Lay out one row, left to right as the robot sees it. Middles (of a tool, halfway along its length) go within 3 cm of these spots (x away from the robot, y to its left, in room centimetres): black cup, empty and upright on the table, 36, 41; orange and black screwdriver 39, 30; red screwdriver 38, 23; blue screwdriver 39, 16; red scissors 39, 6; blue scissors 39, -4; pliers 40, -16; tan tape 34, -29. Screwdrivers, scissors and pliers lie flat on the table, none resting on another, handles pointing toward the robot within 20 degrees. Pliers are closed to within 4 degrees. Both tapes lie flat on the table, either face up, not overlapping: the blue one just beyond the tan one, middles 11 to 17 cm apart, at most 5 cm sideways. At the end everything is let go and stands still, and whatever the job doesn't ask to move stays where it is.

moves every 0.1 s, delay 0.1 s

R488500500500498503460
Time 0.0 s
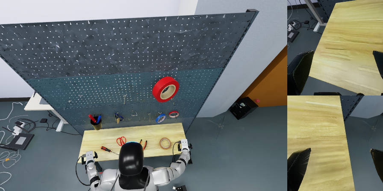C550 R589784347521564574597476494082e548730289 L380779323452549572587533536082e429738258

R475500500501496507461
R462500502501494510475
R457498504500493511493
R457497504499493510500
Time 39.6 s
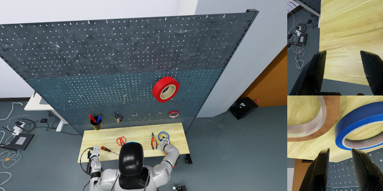C550 R547787360535581546431489571030e543715311 L386777327450563560580560503047e424735261

R497475495 L508500502487506508500
R504485495499498502500 L506500502489505507500
R519487497 L506500502489505506500
R532481498 L505498504488506507500
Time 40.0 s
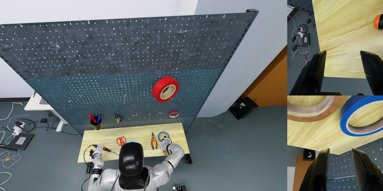C550 R549779358535581546431490572030e549708310 L389777328450567554575566488047e421734264

R529487497501498502500 L507499503487507507500
R532491495 L507499503486508508500
R527495495 L506499503487507507500
R525496495 L507500503486508507500
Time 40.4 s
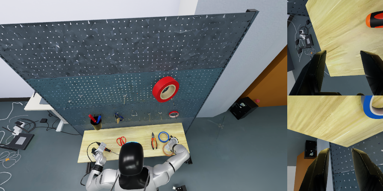C550 R563774356535581547431489571030e555702305 L392776330449572547567567469047e418732270

R523497495 L508500504484509508500
R515498497 L509500504482511508500
R507499498 L510502501480511507500
L509502500480512507500
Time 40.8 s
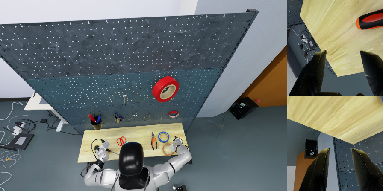C550 R570773355534581547430489571030e556701303 L396776333450577540557564448047e415728278

L509504499480513506500
R502500500 L507502501481513505500
R502499500 L507502502482514504500
L509504501482515503500
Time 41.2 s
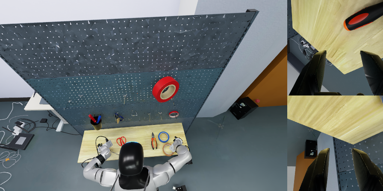C550 R570773355535581547430489571030e557701303 L400776335453583530544552426047e413723287

L508503502483515502500
L508503502483516501500
L507501503484516500500
L507502503485517498500
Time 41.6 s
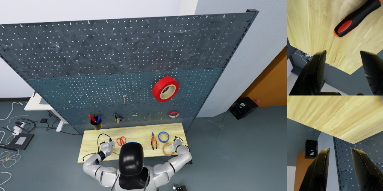C550 R570772355534581547430488571030e557701303 L405777336458588521528534410047e413719292

L508502503486518497500
L508502504488519496500
L508501506489519496500
L508501506491519495500
